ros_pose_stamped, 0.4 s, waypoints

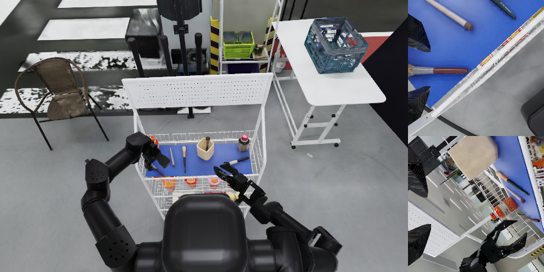R 467 -72 185, 71 71 0, -57 57 59, 53. L 546 280 60, 5 3 -100, -74 67 -1, 53. Camera -97 -11 1277, 57 1 -82, -2 -100 -2
right_pose: {position: {x: 0.4669, y: -0.0721, z: 0.1852}, orientation: {x: -0.056, y: 0.704, z: 0.460, w: 0.538}}
right_gripper: {position: 0.0533}
left_pose: {position: {x: 0.5456, y: 0.2797, z: 0.0602}, orientation: {x: -0.406, y: 0.913, z: 0.005, w: 0.029}}
left_gripper: {position: 0.0531}

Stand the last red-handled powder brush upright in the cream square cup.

right_pose: {position: {x: 0.4689, y: -0.0770, z: 0.1838}, orientation: {x: -0.067, y: 0.705, z: 0.450, w: 0.544}}
right_gripper: {position: 0.0532}
left_pose: {position: {x: 0.5457, y: 0.2826, z: 0.0601}, orientation: {x: -0.403, y: 0.915, z: 0.009, w: 0.030}}
left_gripper: {position: 0.0535}
